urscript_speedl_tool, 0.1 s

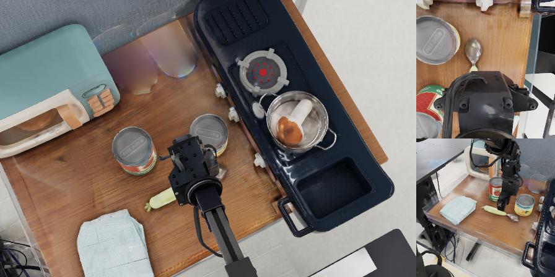R -16 922 145, 8 99 -12, 46 -14 -87, 37. Camera 992, 0 97 23, 100 0 0

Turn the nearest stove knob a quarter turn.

speedl(in_tool([0.133, 0.005, -0.021, -0.31, 0.09, -0.04]), a=5)
rq_move(84)
